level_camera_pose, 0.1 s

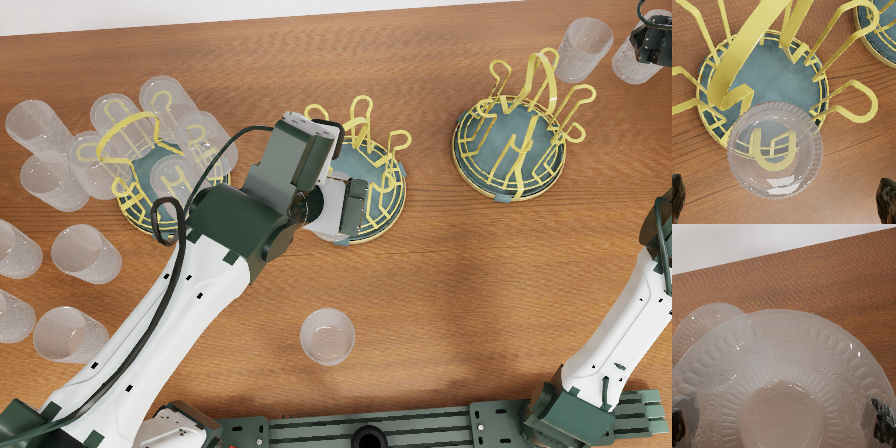R 495 745 573, -11 71 69, 98 19 -4, 77. L -28 686 293, 28 82 49, 94 -15 -29, 93. Camera 903, -2 94 34, 100 2 0
R624686393489571569598519496077 L493671323528582549594485471093

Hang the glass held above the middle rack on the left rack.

R621668391485564575597523499036 L494666323536578552593475473093
